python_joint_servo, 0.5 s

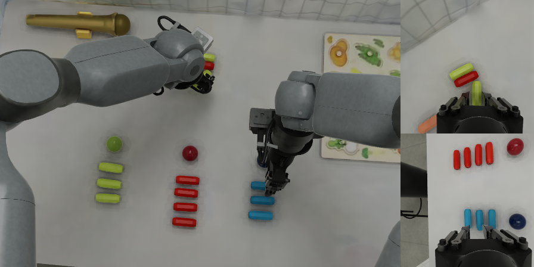R joints 49 71 -127 99 78 -23 -39, 311 -139 87, -36 7 -93, 93 0 -37, 26. L joints -23 -78 100 -66 -123 34 -18, 558 21 14, 22 -14 -97, -54 -84 0, 27. Camera 118 -16 1331, 23 2 -97, 9 -100 0
right.servo_j([0.862, 1.231, -2.220, 1.728, 1.366, -0.394, -0.688])
right.gripper.move(0.026)
left.servo_j([-0.400, -1.360, 1.750, -1.152, -2.142, 0.592, -0.317])
left.gripper.move(0.027)

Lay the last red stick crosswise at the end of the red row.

right.servo_j([0.851, 1.230, -2.209, 1.636, 1.349, -0.346, -0.701])
right.gripper.move(0.027)
left.servo_j([-0.452, -1.338, 1.743, -1.211, -2.166, 0.612, -0.339])
left.gripper.move(0.000)
